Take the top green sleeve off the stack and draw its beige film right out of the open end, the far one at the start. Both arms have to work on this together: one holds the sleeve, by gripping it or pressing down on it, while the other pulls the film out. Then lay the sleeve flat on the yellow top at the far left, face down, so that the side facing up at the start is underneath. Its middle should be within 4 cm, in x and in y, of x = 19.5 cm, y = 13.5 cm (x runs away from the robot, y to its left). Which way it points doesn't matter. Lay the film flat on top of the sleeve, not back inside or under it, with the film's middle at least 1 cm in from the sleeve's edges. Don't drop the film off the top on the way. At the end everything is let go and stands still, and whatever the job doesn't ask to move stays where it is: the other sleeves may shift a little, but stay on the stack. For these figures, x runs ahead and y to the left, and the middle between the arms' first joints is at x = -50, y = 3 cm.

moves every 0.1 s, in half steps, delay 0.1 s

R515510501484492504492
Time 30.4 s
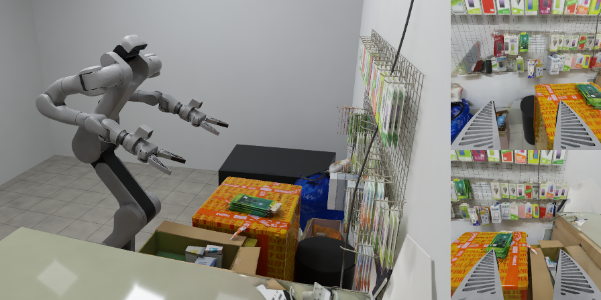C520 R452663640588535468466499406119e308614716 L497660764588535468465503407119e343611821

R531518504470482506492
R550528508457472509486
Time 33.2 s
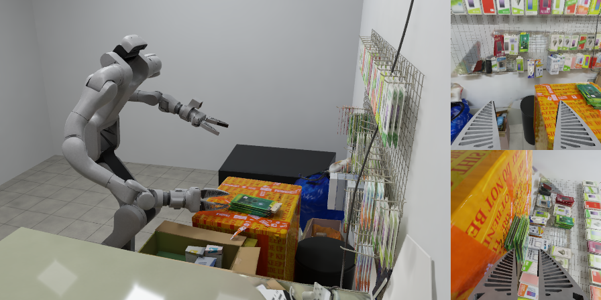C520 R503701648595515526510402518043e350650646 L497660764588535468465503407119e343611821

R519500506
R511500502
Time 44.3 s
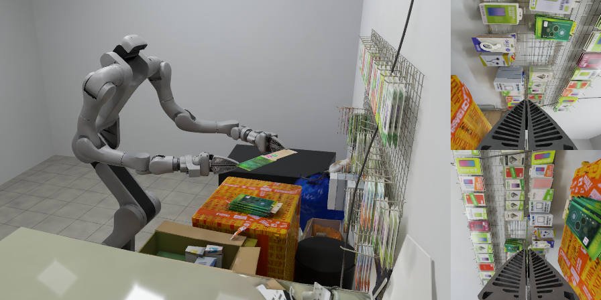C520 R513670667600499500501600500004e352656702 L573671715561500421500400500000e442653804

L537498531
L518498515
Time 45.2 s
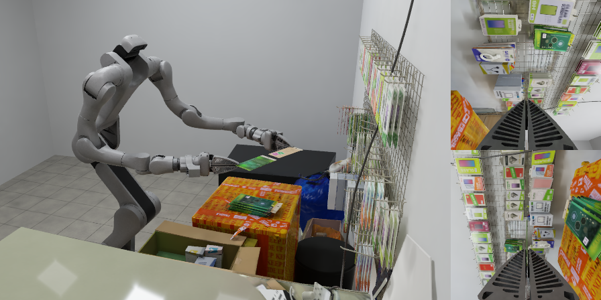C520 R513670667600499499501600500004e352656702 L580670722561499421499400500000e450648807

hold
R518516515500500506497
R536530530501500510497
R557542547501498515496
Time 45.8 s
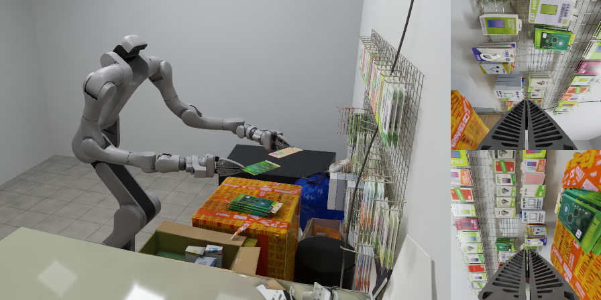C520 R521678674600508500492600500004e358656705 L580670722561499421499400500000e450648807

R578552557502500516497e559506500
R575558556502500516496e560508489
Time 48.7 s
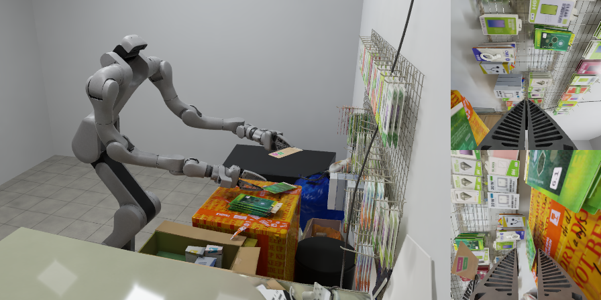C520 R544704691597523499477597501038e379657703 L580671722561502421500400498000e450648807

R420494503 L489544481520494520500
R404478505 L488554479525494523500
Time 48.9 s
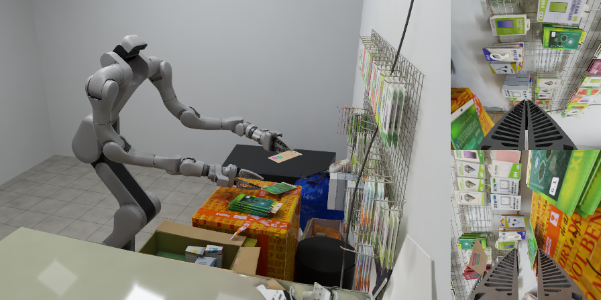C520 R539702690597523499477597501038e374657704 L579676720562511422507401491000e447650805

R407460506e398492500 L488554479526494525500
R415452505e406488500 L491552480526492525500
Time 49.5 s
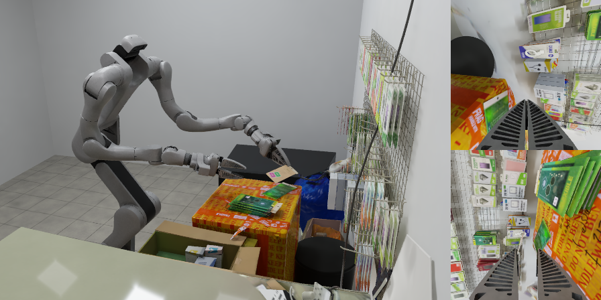C520 R520689690597523499477597501038e354655705 L576692716559543432530410468000e444654796

R495506504 L504494499
R495506504 L502496499
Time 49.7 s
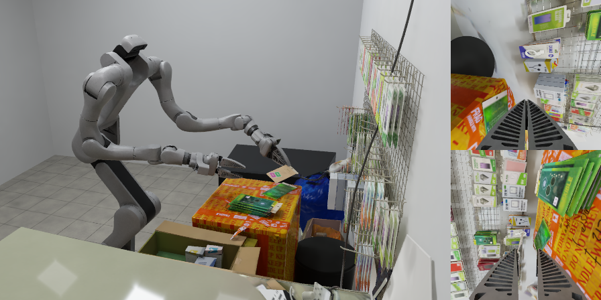C520 R520689691597523499477597501038e353655705 L576692715560544433530410468000e444654795

R495506504 L502496499
R495506504 L502496499
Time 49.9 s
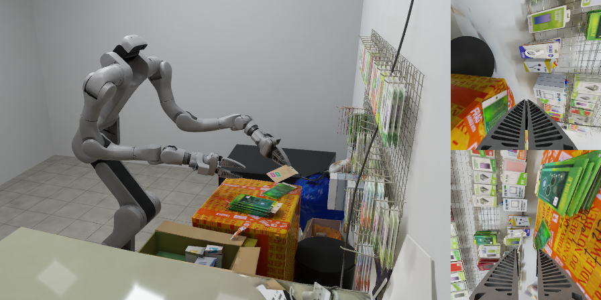C520 R520689691597523499477597501038e353655705 L576692715560544433530410468000e444654795

R497504503
hold
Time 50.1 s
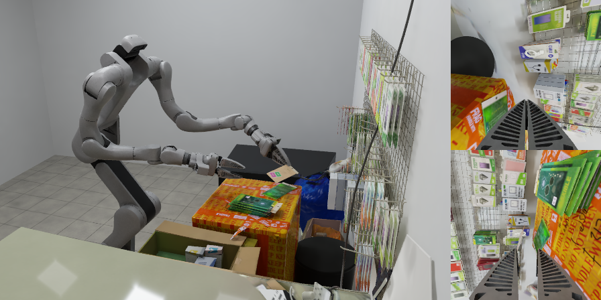C520 R519689691597524499476597501038e352655705 L576691715560544433530410468000e444654795

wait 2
L498534494500496500500
L494570489500492500500
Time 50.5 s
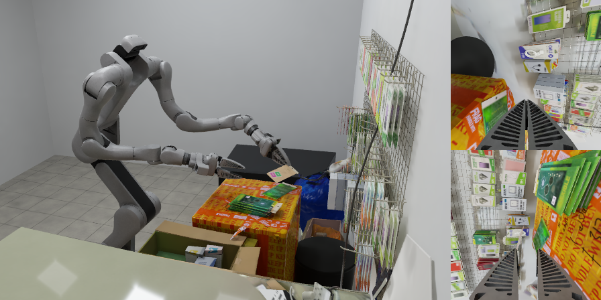C520 R519690691597524499476597501038e352655705 L576692715561543433530410469000e444654794

L486584490501492502500
L487570494501494502500
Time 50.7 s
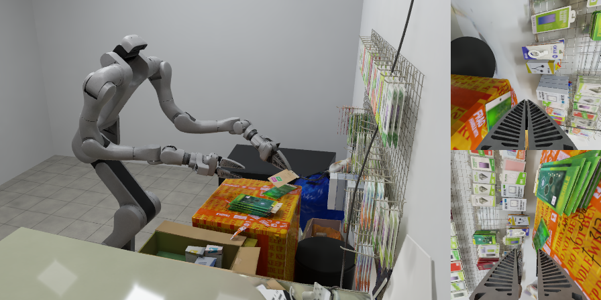C520 R519690691597524499476597501038e352655705 L576698714563543435530410470000e442655794

L492550496
L493540498501496502500
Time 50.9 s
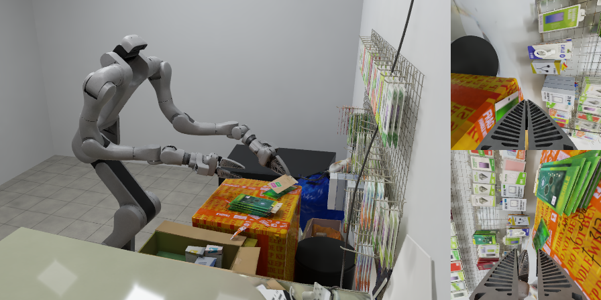C520 R519690691597524499476597501038e352655705 L575704713564543436531410470000e441655793

L496526499
L496518499
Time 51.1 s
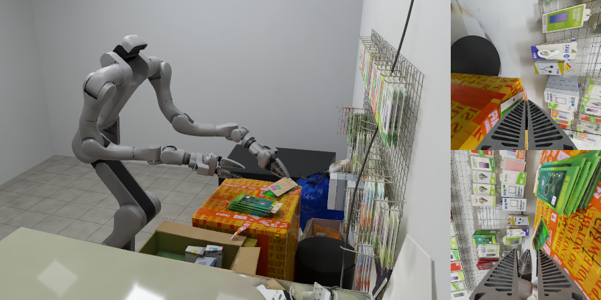C520 R519690691597524499476597501038e352655705 L575706713564543437532410470000e441656793

L496512501
L496508501
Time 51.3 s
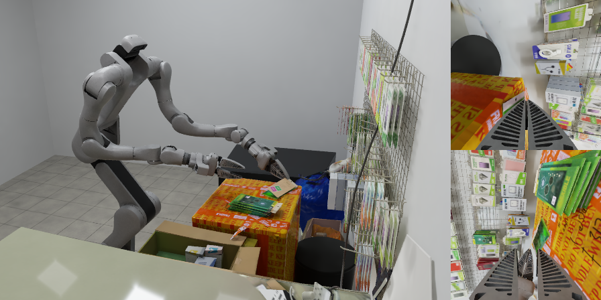C520 R519690691597524499476597501038e352655705 L575707712564544437532410470000e441656793

L497508503
L497508503
L498506501
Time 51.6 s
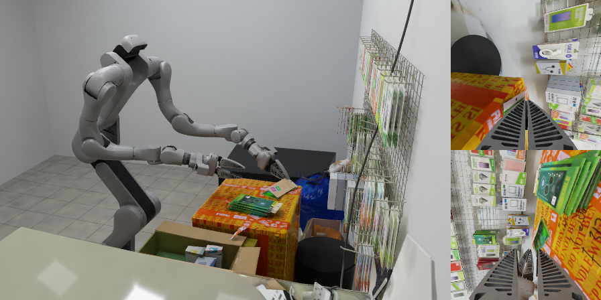C520 R519690691597524499476597501038e352655705 L575708712564544437532410471000e441656793

L498506501
L499504503
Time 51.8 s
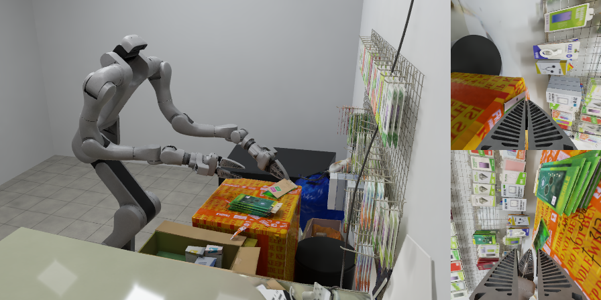C520 R519690691597524499476597501038e352655705 L575708712564544437532410470000e440656793

hold
hold
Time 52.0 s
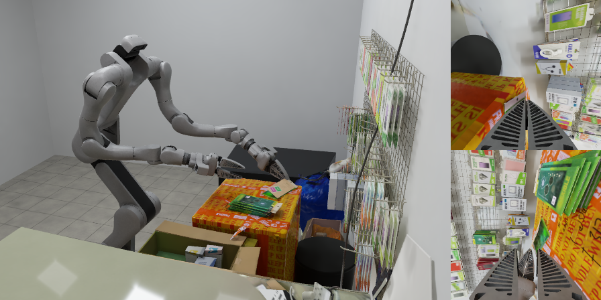C520 R519690691597524499476597501038e352655705 L575708712564544437532410470000e440656793

hold
L500502500500500500514
L500502500500500500514
L500500500500500500511
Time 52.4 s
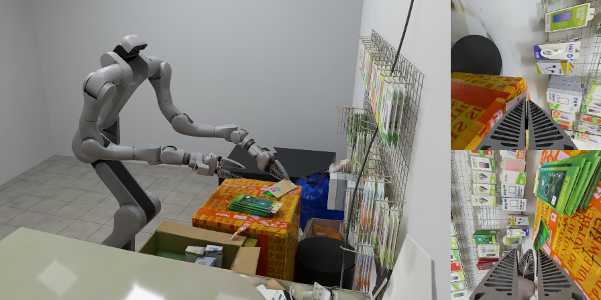C520 R519690691597524499476597501038e352655705 L574709713564544437532410470007e440656793

hold
hold
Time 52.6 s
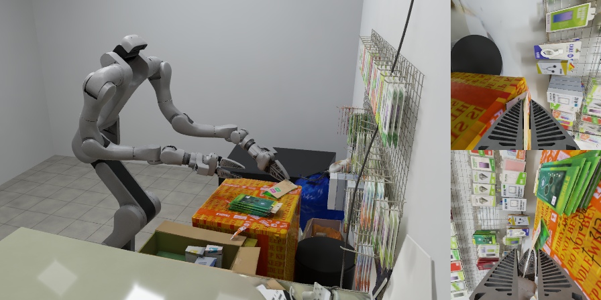C520 R519690691597524499476597501038e352655705 L574709713564544437532410470012e440656793

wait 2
L481498519
L461498539
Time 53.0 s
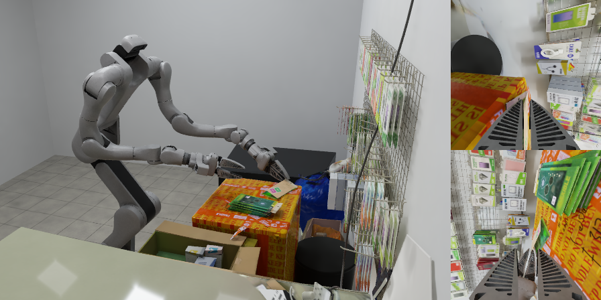C520 R519690691597524499476597501038e352655705 L574709713564544437532410470012e440656793

L437498556
L426494565
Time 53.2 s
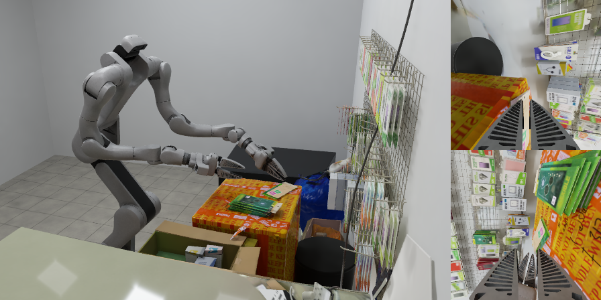C520 R519690691597524499476597501038e352655705 L570707718565543437532410471012e434657795

L427470562500500500517
L431448557500500500517
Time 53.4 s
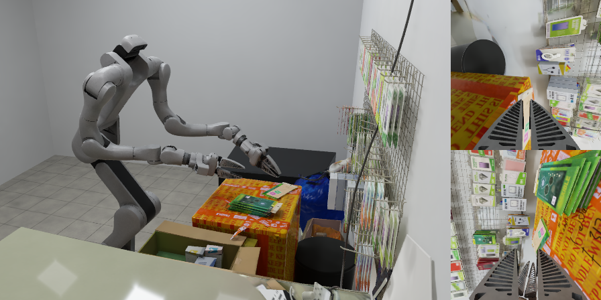C520 R519690691597524499476597501038e352655705 L563705725565543437532410471016e427659798

L449444535500502500520
L465452521501502502513
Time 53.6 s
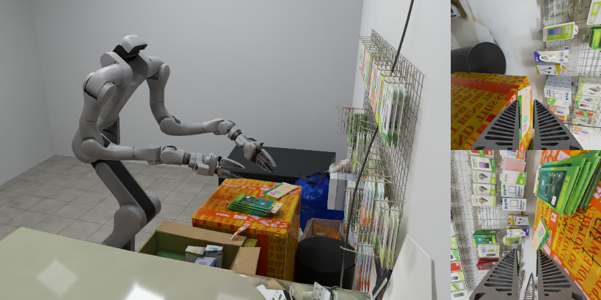C520 R519690691597524499476597501038e352655705 L558700730565543437532410471030e420660801

L484472508500502500507
L494490500
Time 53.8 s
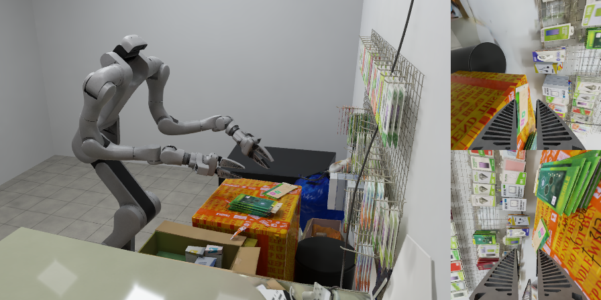C520 R519690691597524499476597501038e352655705 L555695732565544437532410471038e418660801

hold
hold
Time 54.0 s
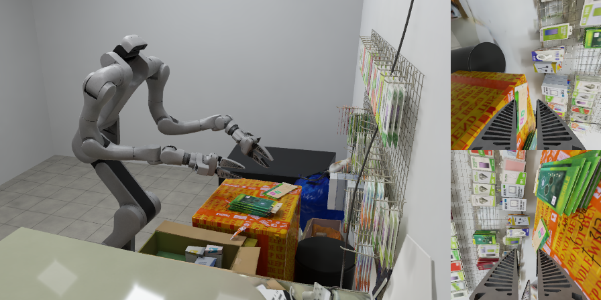C520 R519690691597524499476597501038e352655705 L555695732564543437532410471038e418660801

hold
hold
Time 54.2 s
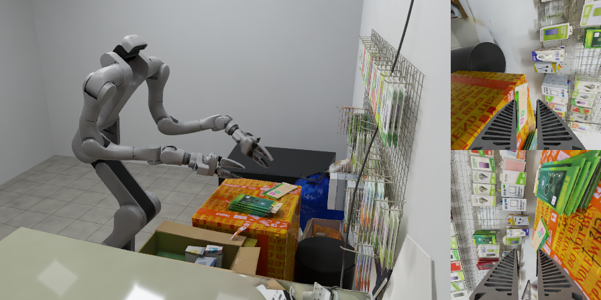C520 R519690691597524499476597501038e352655705 L554695732564543437532410471038e417660801

hold
hold
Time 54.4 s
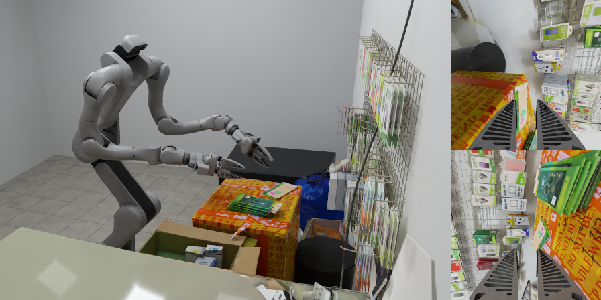C520 R519690691597524499476597501038e352655705 L554695732564543437532410470038e417660801

hold
hold
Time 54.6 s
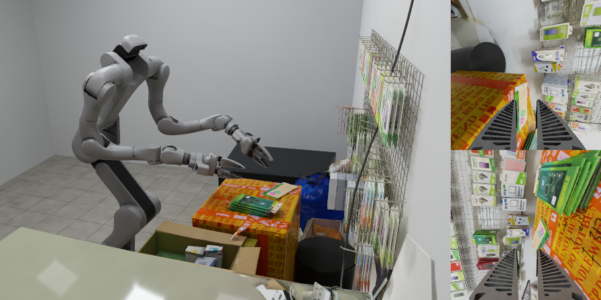C520 R519690691597524499476597501038e352655705 L554695732564543437532410470038e417660801

hold
hold
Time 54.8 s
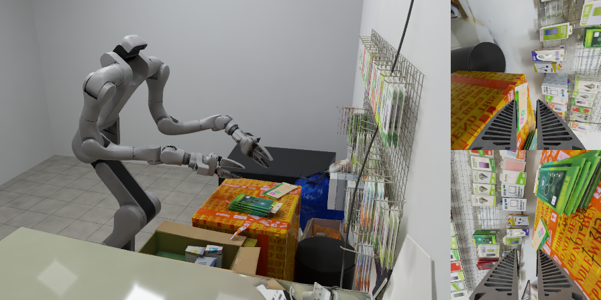C520 R519690691597524499476597501038e352655705 L554695732564543437532410470038e417660801

hold
hold
